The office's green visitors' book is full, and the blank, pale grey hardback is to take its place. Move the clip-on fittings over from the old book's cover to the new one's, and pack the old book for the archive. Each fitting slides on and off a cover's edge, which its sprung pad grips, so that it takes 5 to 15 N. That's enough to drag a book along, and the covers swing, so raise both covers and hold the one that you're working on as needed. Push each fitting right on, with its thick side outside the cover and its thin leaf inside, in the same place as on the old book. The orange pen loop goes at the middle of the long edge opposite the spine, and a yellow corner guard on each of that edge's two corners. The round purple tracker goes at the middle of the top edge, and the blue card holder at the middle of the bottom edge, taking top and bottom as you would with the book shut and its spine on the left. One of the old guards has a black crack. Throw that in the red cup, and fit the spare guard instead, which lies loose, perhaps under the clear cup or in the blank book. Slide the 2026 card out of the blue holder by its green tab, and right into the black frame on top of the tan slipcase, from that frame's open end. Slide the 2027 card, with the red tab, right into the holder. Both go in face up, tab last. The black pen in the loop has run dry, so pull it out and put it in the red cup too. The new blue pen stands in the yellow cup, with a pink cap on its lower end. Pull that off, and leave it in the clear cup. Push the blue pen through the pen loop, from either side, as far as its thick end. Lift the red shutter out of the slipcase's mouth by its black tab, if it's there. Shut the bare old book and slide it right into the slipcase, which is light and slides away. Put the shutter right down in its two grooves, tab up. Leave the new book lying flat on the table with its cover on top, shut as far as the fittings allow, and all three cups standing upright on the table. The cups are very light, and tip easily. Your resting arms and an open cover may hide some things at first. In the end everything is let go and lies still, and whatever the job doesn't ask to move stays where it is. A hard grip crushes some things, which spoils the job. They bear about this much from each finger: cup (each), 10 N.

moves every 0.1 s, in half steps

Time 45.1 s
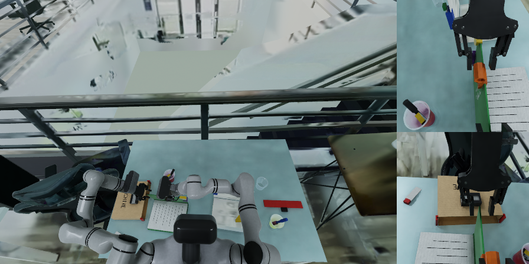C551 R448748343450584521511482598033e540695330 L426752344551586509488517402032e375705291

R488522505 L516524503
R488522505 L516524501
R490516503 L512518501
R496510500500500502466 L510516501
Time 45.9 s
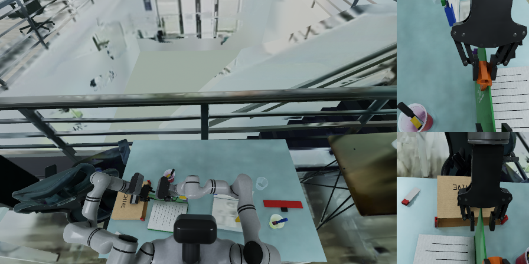C551 R446751344449583521511483598020e539697330 L429758345551586509488517402032e376709291

R502502500500500500480 L508508499500502498468
L504502500500502498468
L502500500500500500480
hold
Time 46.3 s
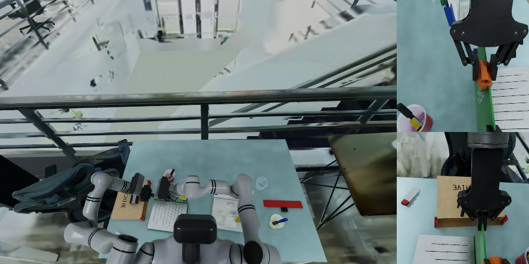C551 R446751344449583521511482598020e539697330 L430759345551586509488517402003e377710291

hold
hold
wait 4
R500488496
R500474494
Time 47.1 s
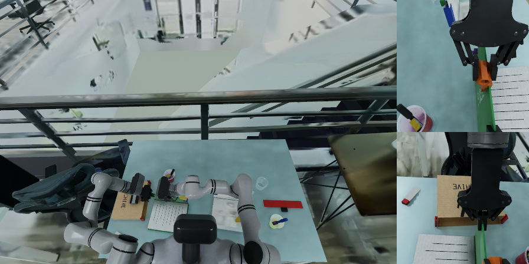C551 R447750344449584520511483598020e539696330 L430759345551585509488517402003e377710291

R499456492
R497442492
R520450497
R548466504498500500490
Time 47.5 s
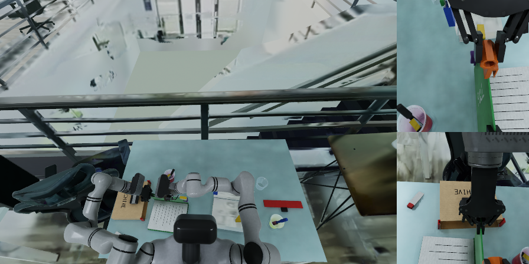C551 R449741342449584520510483598020e541691331 L430759345551586509488517402003e377710291

R567480511
R569484513496504502490
R571488513
R571488515496502500490
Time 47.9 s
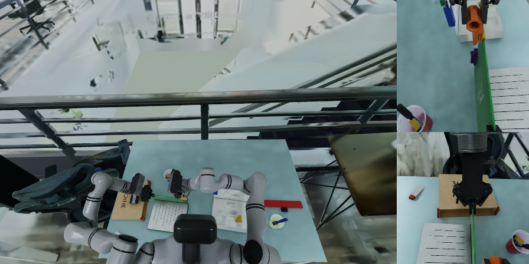C551 R463738344449584518511486598020e553691331 L430759345551586509488517402003e377710291

R569488513
R569486513496502502490
R571488511494502502490
R571490513
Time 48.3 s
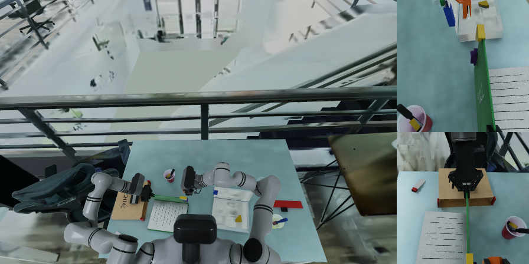C551 R475736346448584516512489599020e564692328 L430759345551586509488517402003e377710291

R571490511496502500490e551510480
R571490511e549510478
R569492511494502500490
R571494511494502500490
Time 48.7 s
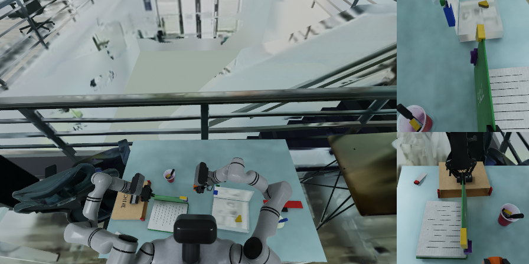C551 R491734348448584513511492599020e575693324 L430759345551586509488517402003e377710291

R571494513
R571496511496504500490
R571498511494504500490
R571500511
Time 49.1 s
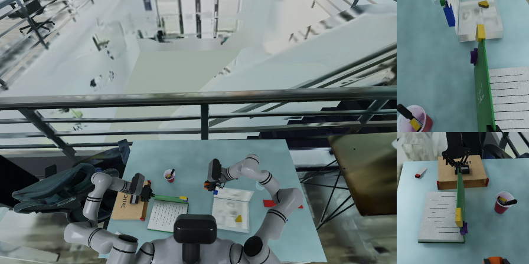C551 R505734350448585511512495599020e584694318 L430759345551586509488517402003e377710291

R571502511496502502490
R571504509496502502490
R571510509494504500490
R569512509494504500490
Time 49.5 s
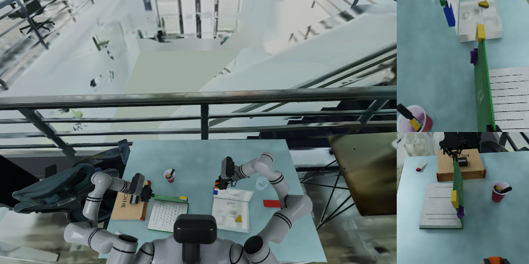C551 R517735351447585509512498599020e590695313 L430759345551586509488517402003e377710291

R567516511
R565518509496502500490
R540512505
R535508505
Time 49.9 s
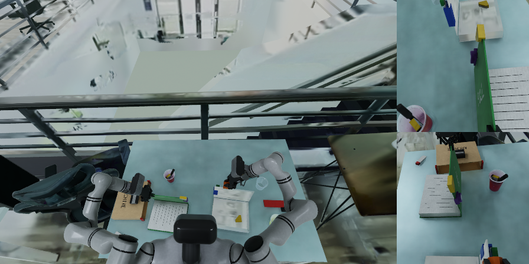C551 R530738353447585506513501599020e594696308 L430759345551586509488517402003e377710291

R536508505498500502490
R540512505
R526508504
R520506504
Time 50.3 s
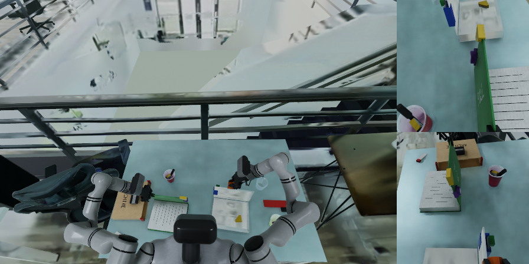C551 R536740354447584505513502599020e595696306 L430759345551586509488517402003e377710291

R520504504
R520504504
R516504505
R514504505498502500490
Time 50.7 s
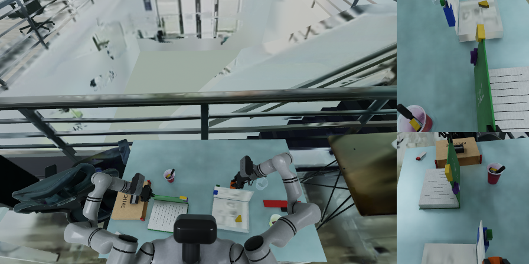C551 R539742354446584505514503599020e596697306 L430759345551586509488517402003e377710291

R516504503
R516504503
R510502503
R506500502
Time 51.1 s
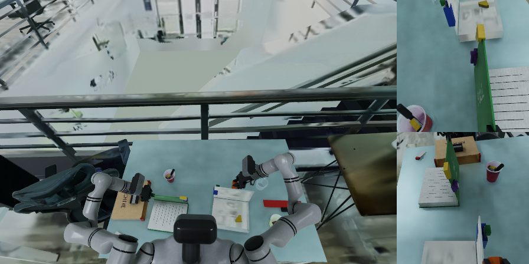C551 R541742355446584505514503599020e596696305 L430759345551586509488517402003e377710291

hold
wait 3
R498504498504500498490
R498510496508500497490
R498508496
